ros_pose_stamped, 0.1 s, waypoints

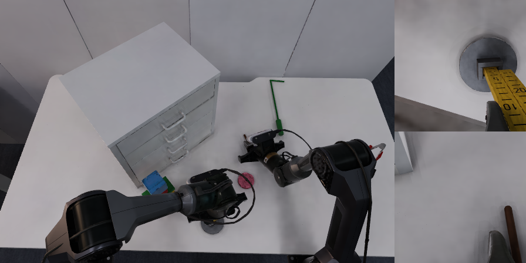R 409 -188 37, 75 29 -59, 35 -94 -1, 35. L 145 -43 119, 1 0 -100, 34 -94 0, 35. Camera -11 6 892, 48 0 -88, -1 -100 -1
right_pose: {position: {x: 0.4091, y: -0.1880, z: 0.0374}, orientation: {x: -0.879, y: -0.158, z: -0.443, w: 0.083}}
right_gripper: {position: 0.0345}
left_pose: {position: {x: 0.1451, y: -0.0426, z: 0.1195}, orientation: {x: -0.985, y: -0.172, z: -0.003, w: 0.001}}
left_gripper: {position: 0.0354}

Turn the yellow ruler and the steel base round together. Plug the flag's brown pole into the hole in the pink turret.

right_pose: {position: {x: 0.4180, y: -0.1866, z: 0.0209}, orientation: {x: -0.877, y: -0.158, z: -0.446, w: 0.082}}
right_gripper: {position: 0.0350}
left_pose: {position: {x: 0.1448, y: -0.0430, z: 0.1195}, orientation: {x: -0.986, y: -0.166, z: -0.001, w: -0.003}}
left_gripper: {position: 0.0163}
